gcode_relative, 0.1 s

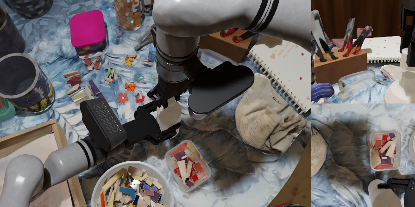R 352 -51 205, 0 0 -100, -19 98 0, 21. L 349 -48 100, 18 -89 -42, -98 -20 0, 52. Camera 147 58 797, 32 -13 -94, -36 -93 0

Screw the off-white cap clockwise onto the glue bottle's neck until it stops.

T1 G91 G1 X-0.3 Y0.5 Z-3.1 A0.0 B0.0 C0.0 S0.0
T2 G91 G1 X0.0 Y0.0 Z0.0 A0.0 B0.0 C0.0 S42.1
